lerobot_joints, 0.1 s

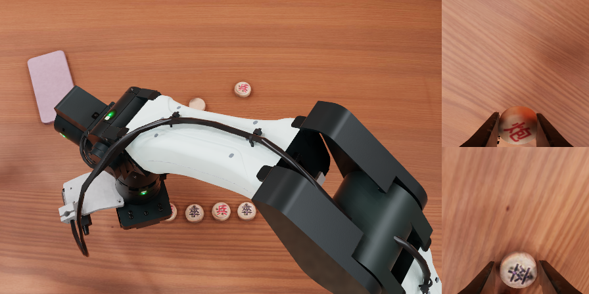R joints 58 131 99 -53 -6 -51, 231 143 16, -5 13 -99, 95 32 0, 33. L joints 29 94 63 -59 0 -1, 240 388 84, 0 -1 -100, 52 -85 0, 23. Camera -7 20 707, 44 1 -90, 1 -100 0
{"right_j1.pos": 58.1, "right_j2.pos": 130.8, "right_j3.pos": 98.5, "right_j4.pos": -52.5, "right_j5.pos": -6.4, "right_j6.pos": -51.5, "right_grip.pos": 36, "left_j1.pos": 29.5, "left_j2.pos": 94.5, "left_j3.pos": 62.5, "left_j4.pos": -58.7, "left_j5.pos": 0.2, "left_j6.pos": -1.0, "left_grip.pos": 25}

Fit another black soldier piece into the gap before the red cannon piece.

{"right_j1.pos": 58.1, "right_j2.pos": 127.4, "right_j3.pos": 98.5, "right_j4.pos": -53.1, "right_j5.pos": -6.5, "right_j6.pos": -50.8, "right_grip.pos": 41, "left_j1.pos": 29.5, "left_j2.pos": 94.5, "left_j3.pos": 62.5, "left_j4.pos": -58.7, "left_j5.pos": 0.2, "left_j6.pos": -1.0, "left_grip.pos": 0}
